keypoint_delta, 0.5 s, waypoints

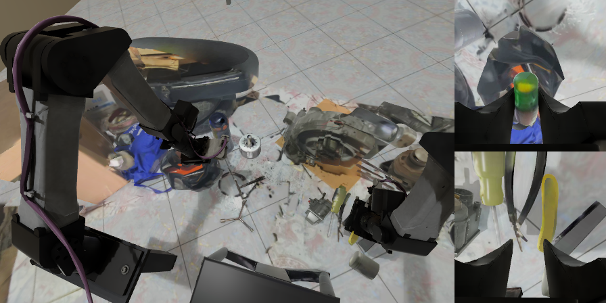R 309 757 110, 10 92 37, 90 8 -43, 39. L -191 623 323, 31 95 6, -12 10 -99, 28. Camera 821, -13 86 49, 99 15 0

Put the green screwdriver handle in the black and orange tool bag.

R506504489521507489511498489 L493512496502498528496503473
